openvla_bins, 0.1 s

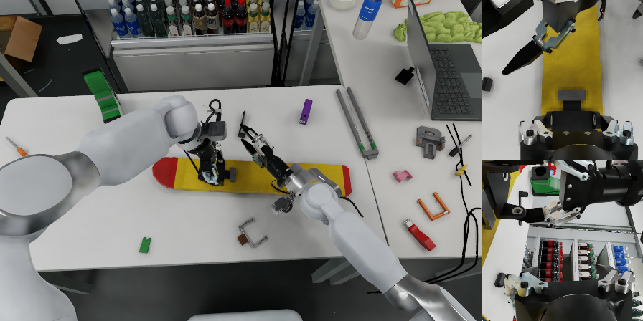R 2 -78 915, -66 -68 31, -4 -39 -92, 90. L -59 36 957, 26 47 85, -5 88 -47, 76. Camera 896, 0 -47 -88

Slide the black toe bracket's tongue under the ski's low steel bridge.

128 128 128 128 128 128 255 130 128 128 128 128 128 173
